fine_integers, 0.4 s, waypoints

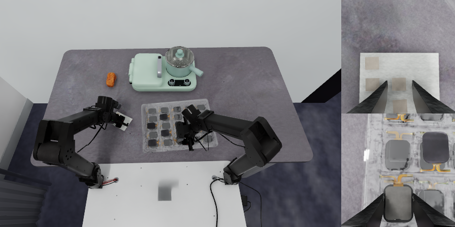R 189 -83 32, -5 43 -90, 100 10 0, 34. L 307 235 22, 36 -20 -91, -47 -88 1, 29. Camera -145 -11 916, 48 -3 -88, -3 -100 2
18911,-8253,3219,-18667,-20539,-4209,3380,30722,23462,2205,28808,-7183,6176,2941

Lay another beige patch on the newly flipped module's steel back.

19074,-8249,2215,-18775,-20630,-4178,2660,30828,23631,1370,28938,-7147,6190,2906
